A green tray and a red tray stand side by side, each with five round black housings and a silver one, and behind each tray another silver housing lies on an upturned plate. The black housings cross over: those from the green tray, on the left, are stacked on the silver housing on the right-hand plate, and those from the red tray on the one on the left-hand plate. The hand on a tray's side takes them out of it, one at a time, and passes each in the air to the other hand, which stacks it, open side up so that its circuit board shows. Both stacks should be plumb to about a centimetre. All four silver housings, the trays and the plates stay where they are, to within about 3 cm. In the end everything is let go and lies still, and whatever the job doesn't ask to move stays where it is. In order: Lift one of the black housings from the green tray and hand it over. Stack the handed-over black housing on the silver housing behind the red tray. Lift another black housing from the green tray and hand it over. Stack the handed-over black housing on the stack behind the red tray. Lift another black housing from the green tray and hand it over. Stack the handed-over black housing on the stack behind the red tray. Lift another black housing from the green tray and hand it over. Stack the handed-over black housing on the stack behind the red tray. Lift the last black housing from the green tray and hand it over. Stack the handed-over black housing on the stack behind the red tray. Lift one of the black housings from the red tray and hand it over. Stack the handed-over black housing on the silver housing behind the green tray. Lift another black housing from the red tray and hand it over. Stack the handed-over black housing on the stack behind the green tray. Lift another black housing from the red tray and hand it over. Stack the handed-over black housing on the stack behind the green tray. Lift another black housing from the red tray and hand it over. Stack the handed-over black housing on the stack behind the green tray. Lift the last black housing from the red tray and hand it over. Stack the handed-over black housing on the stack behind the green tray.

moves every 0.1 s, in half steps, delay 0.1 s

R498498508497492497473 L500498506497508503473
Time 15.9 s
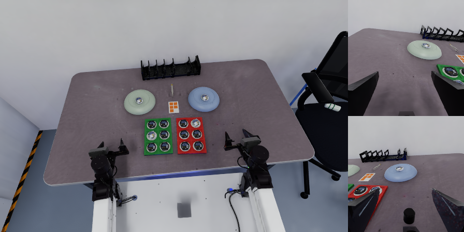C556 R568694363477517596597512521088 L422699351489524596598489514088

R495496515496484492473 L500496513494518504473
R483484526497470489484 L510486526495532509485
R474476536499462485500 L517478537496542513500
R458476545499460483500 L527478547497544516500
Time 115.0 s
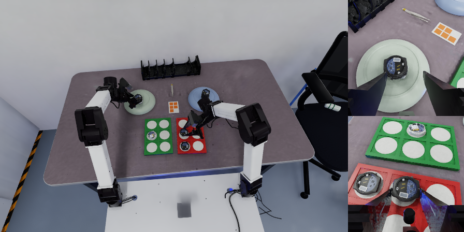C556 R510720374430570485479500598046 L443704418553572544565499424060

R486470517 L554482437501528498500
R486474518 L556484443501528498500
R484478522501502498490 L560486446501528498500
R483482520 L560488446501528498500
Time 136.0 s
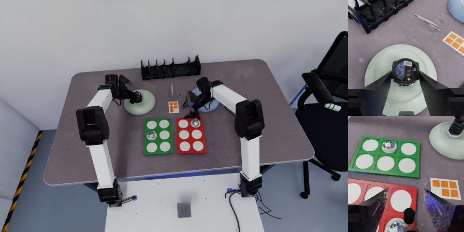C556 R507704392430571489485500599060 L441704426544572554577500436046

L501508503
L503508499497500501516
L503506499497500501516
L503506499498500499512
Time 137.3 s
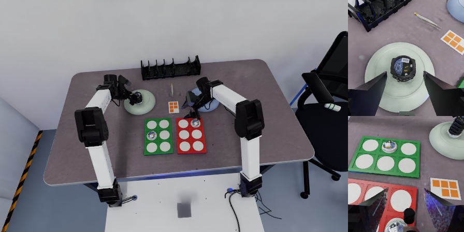C556 R507704392430571489485500599060 L438699422544572553578499437061

L460434449
L470448457
L479460466
L489480482
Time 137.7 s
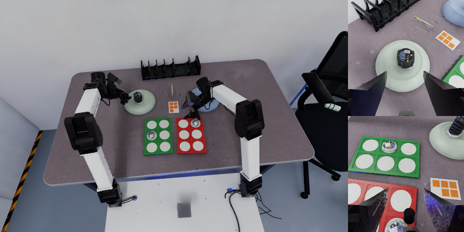C556 R507704392430571489485500599060 L431690415544572553578499437061

L499488491
L501492496
L501492498
L501492498
L501492498
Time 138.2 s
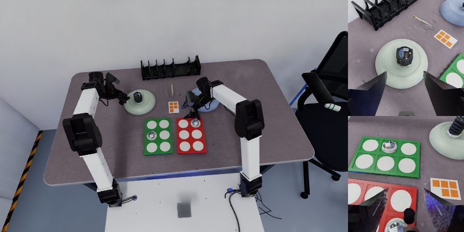C556 R507704392430571489485500599060 L431689414544572553577499437061

L501494498
L500496500
hold
hold
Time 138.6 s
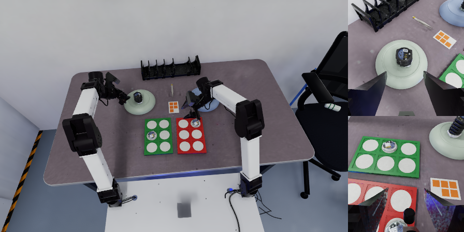C556 R507704392430571489485500599060 L431688414544572553577500436061

hold
hold
hold
hold
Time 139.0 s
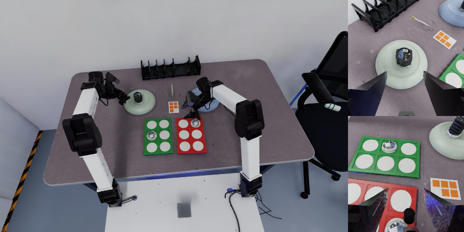C556 R507704392430571489485500599060 L431688414545572553577500436061

hold
hold
hold
hold
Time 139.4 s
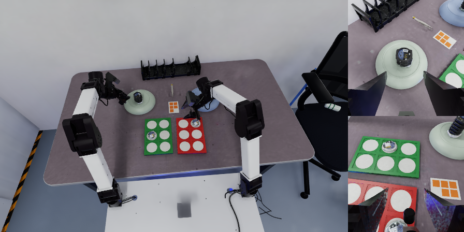C556 R507704392430571489485500599060 L431688414544572553577500436061

hold
hold
hold
hold
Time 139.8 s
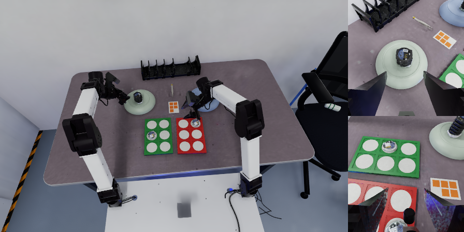C556 R507704392430571489485500599060 L431688414544572553577500436061

done
